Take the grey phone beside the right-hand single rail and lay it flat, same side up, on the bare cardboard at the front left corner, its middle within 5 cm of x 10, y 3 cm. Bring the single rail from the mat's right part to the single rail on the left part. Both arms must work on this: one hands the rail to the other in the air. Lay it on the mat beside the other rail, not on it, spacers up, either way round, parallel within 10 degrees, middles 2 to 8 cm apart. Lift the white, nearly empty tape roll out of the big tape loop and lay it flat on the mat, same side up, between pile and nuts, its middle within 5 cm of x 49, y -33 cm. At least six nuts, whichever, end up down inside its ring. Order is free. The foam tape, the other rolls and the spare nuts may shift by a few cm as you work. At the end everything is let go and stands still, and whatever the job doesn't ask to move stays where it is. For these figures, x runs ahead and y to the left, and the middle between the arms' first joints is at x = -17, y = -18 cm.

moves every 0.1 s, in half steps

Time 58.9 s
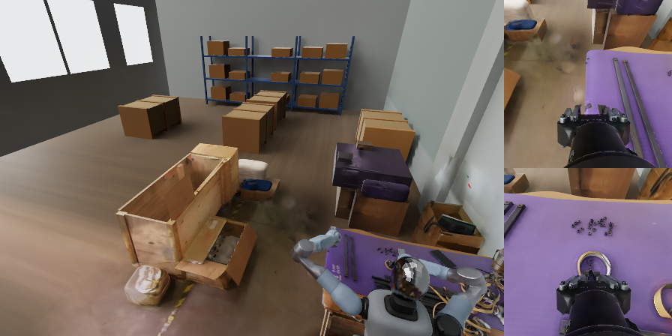C528 R760889583513582555597501476011e791787470 L649861609519582554595499468042e567776514

R502494508
R501494506
R501494506
R501492506
R501492506
R501494506
R500494504
R500494504
R499496503
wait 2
R501474502500498500514
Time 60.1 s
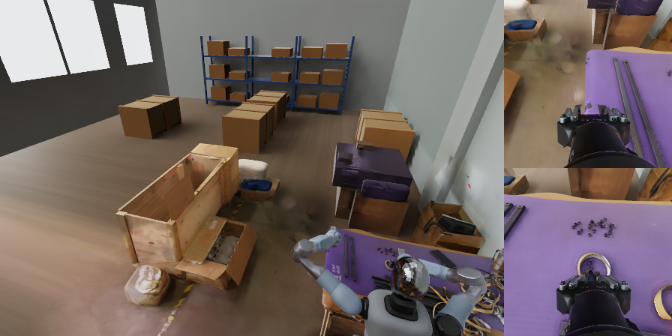C528 R760888584513582556597500476012e791786470 L649861609519582554595499468042e567776514

R500450500500498500512
R503450519500500500510
R504470534
R513490550
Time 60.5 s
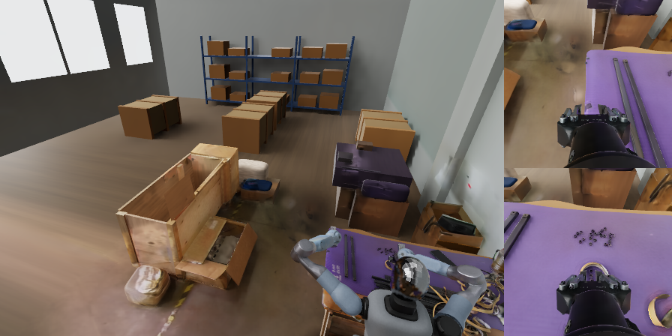C528 R761880588513582556597500477022e790784472 L649861609519582554595499468042e567776514

R518500559
R519510560
R520508559
R523508560e463502540
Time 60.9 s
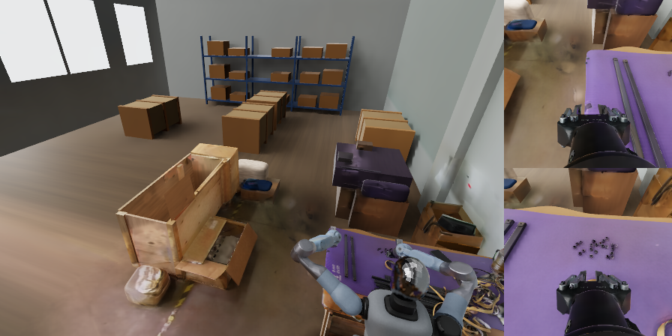C528 R763881600512582556597501478022e784786479 L649861609519582554595499468042e567776514

R521508561e458500540
R519504535
R518506529
R512512532
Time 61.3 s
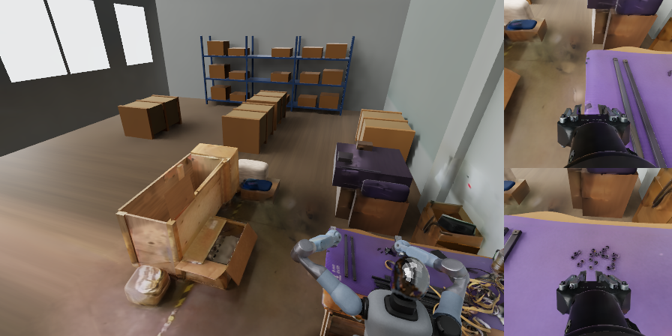C528 R766882609513582556597500477022e778786484 L649861609519582554595499468042e567776514

R511512533
R512506518
R508514507e487496509
R503522501e487496509
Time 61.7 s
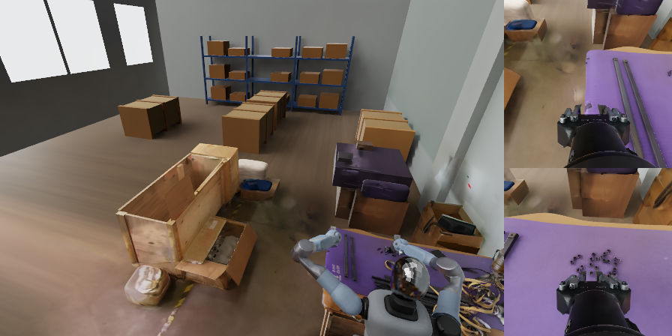C528 R767884613513582556597500477022e775788487 L649861609519582554595499468042e567776514

R504522500
R505518502
R503520501
R500520500
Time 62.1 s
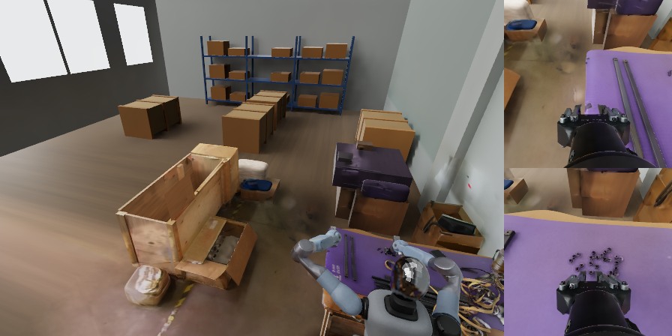C528 R767887613513582556597500477022e774789489 L649861609519582554595499468042e567776514

R502518499
R502512499
R502508499
R500504500
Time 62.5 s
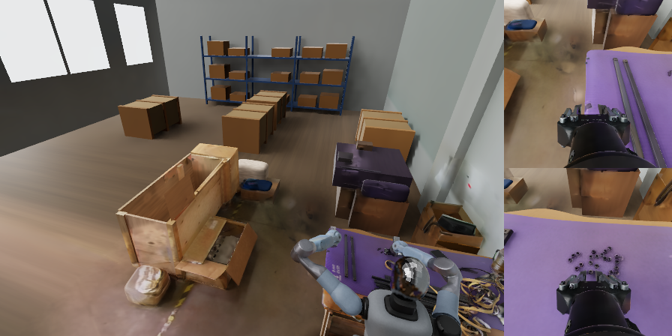C528 R767888613513582556597500477022e773790489 L649861609519582554595499468042e567776514

R499504498
R501504497
R501504497
R501504497
R501504497
R501504497
R501504497
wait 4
R499502498500500500478
R499502498500500500478
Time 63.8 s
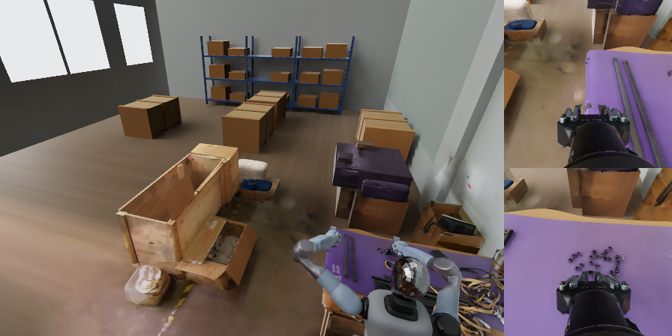C528 R767889613513582556597501477012e773790489 L649861609519582554595499468042e567776514

R502502499500500500487
R502502499500500500491
R502500499500500500491
R500500500500500500491
R500478500
R500454500
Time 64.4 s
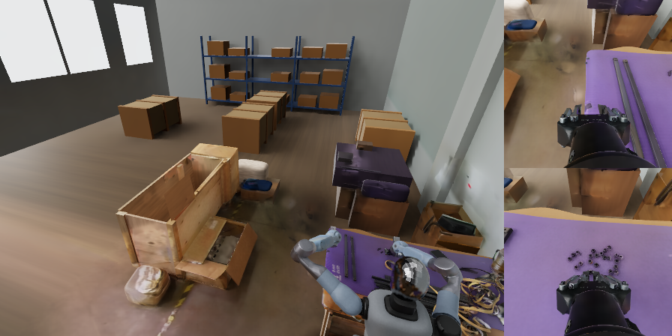C528 R768888612513582555597500477010e774789488 L649861609519582554595499468042e567776514

R497444490
R492448481
R487468464
R484478457e522460468
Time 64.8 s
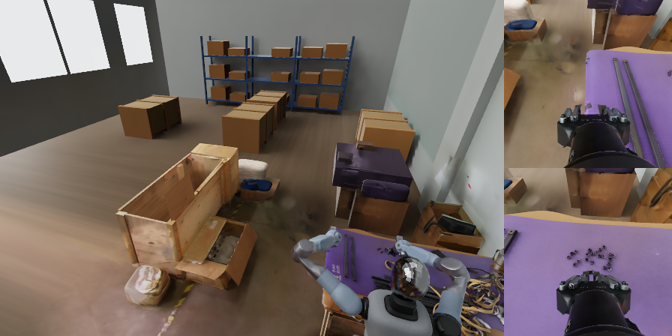C528 R768881606514582555597500476010e778783483 L649861609519582554595499468042e567776514

R484484452e520460469
R485486451
R487486450
R484486452
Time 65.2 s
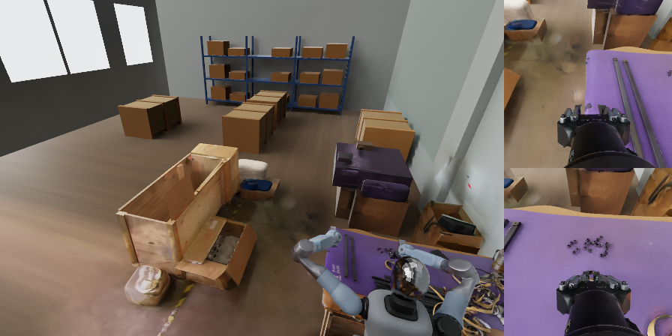C528 R767881595514582555597500476010e783778477 L649861609519582554595499468042e567776514

R486486474
R488498482
R493504483
R496508484
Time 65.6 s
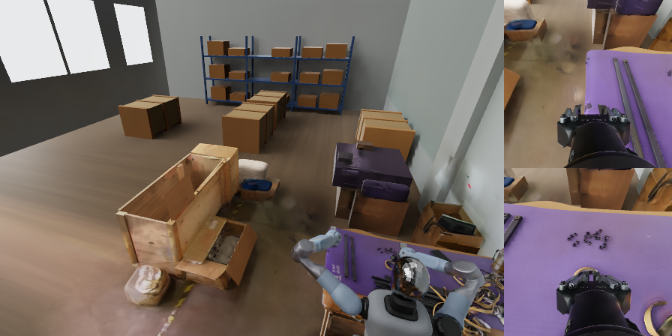C528 R766882590513582555597500477010e786777474 L649861609519582554595499468042e567776514

R494506497
R495508503
R497508506
R495506507
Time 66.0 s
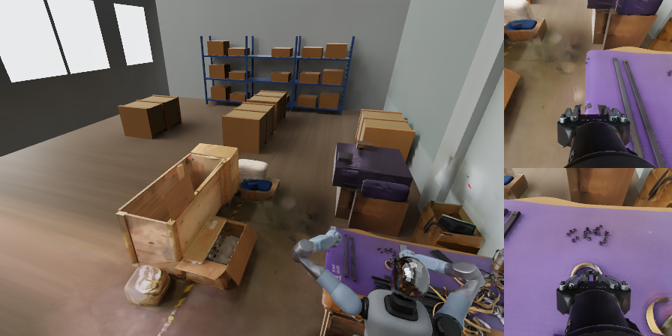C528 R766886588513582555597500477010e786778474 L649861609519582554595499468042e567776514

R496504509
R497502511
R497500511
R497494511
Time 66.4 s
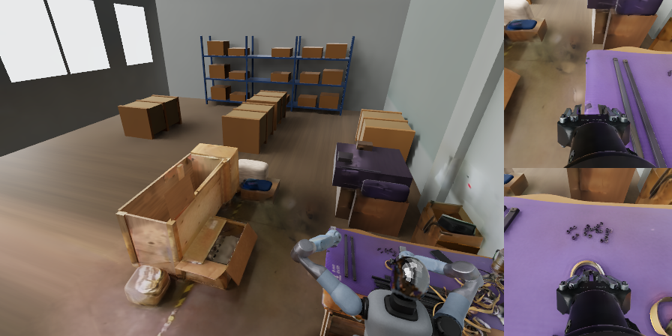C528 R765888588513583555597500477010e786780474 L649861609519582554595499468042e567776514

R498490510
R499488512
R499488512
R498490510
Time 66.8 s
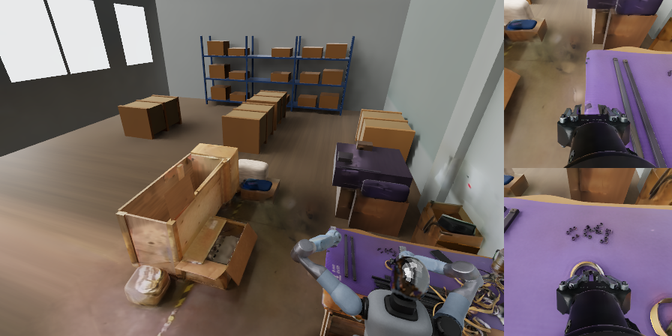C528 R766888589513582555597500477010e786780474 L649861609519582554595499468042e567776514

R497492506
R497494504
hold
hold
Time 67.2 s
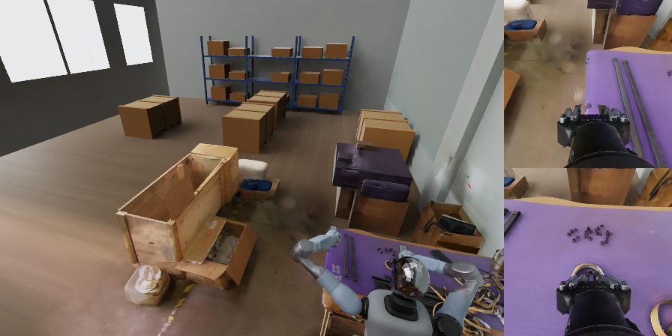C528 R765887589513582556597500477010e786779474 L649861609519582554595499468042e567776514

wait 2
R500476500500500500514
R500452500500500500513
R496452518500506500511
R492472532500510500500
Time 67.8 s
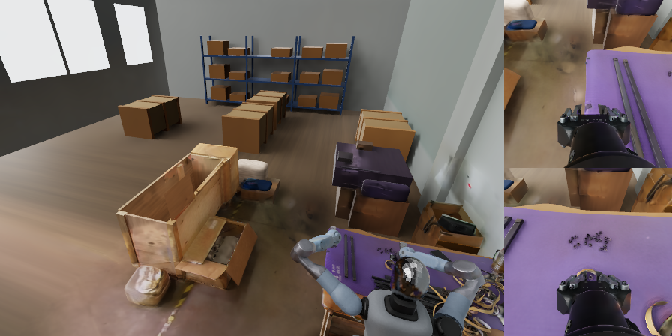C528 R765880592514582556597500474021e784777475 L649861609519582554595499468042e567776514

R487492548500512500500
R492506554500514500500
R492512557500516500500
R494510557500516500500e465548546
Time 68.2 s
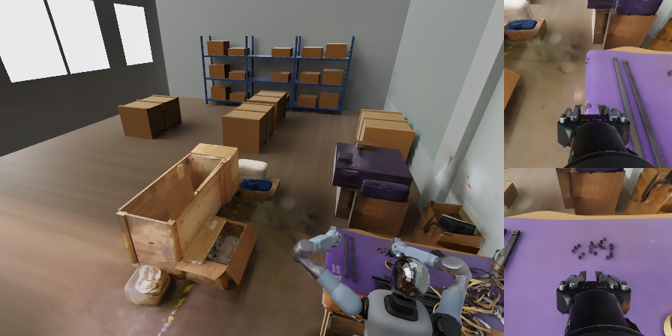C528 R762880602520582554594500465022e776780484 L649861609519582554595499468042e567776514

R493508558500516500500e466556543
R493512556500518500500
R496508534500510500500
R500508530500508500500
